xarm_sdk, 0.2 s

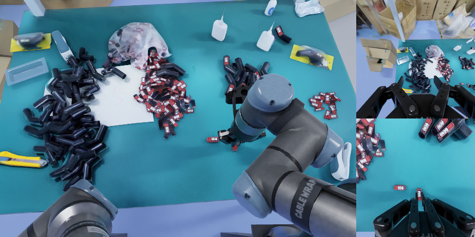R 309 -190 31, 0 0 -100, 8 -100 0, 13. L 379 362 412, 47 -2 -88, 2 -100 3, 88. Camera 78 -6 752, 39 -1 -92, -1 -100 1
right.set_servo_cartesian([308.9, -189.7, 31.1, 180.0, 0.2, 4.8])
right.set_gripper_position(125)
left.set_servo_cartesian([379.0, 362.2, 412.4, 177.9, -28.3, 1.9])
left.set_gripper_position(849)

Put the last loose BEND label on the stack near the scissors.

right.set_servo_cartesian([308.1, -189.9, 25.3, 179.9, 0.2, 4.7])
right.set_gripper_position(221)
left.set_gripper_position(850)
